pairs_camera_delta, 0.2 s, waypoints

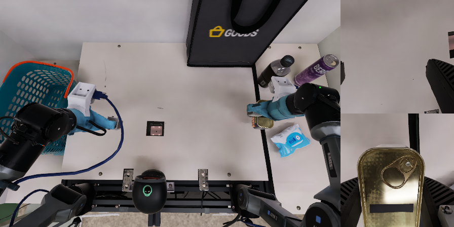R 326 6 619, 1 16 99, 100 9 -2, 57. L -230 20 570, 4 1 100, 98 18 -4, 96. Camera 835, 0 -28 -96

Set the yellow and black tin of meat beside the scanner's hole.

R: position x=-1 y=-6 z=-8 rotation rx=+1.8 ry=+0.2 rz=+0.5 grip=-40 | L: position x=+0 y=+0 z=+0 rotation rx=+0.0 ry=-0.1 rz=-0.1 grip=+1
